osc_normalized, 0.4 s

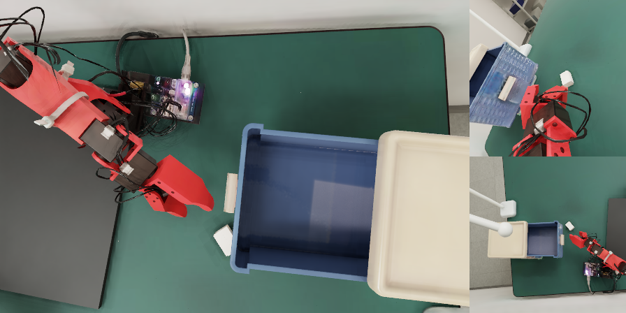R 116 -76 81, 78 -45 -45, -62 -43 -65, 33. Camera 167 -31 432, -5 4 -100, 98 17 -5

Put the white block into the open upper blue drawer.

[0.015, -0.062, -0.101, -0.136, 0.411, 0.143, -0.01]
